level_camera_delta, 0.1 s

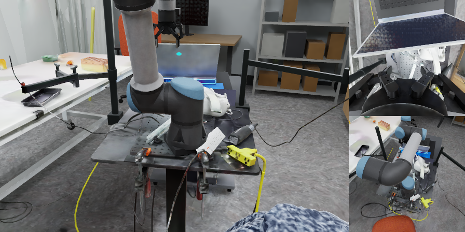R -34 233 1356, 0 100 1, 98 1 -20, 85. Camera 534, 0 39 92, 100 0 0

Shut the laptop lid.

R509507513499494500500
